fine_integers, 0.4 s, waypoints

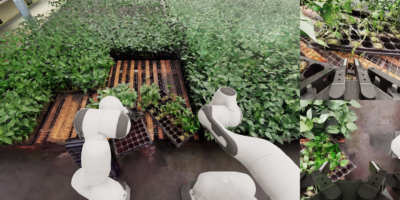R 334 -305 299, 0 -1 -100, -100 1 0, 85. L 556 138 79, 49 -71 -50, -80 -60 8, 14. Camera -93 62 1107, 62 -1 -79, -1 -100 1
33385,-30453,29918,22136,-22270,117,8493,55573,13795,7950,21306,-9994,11712,1426

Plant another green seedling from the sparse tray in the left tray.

33384,-30453,29917,22136,-22269,116,8492,55448,14175,8487,21254,-9977,11791,1443
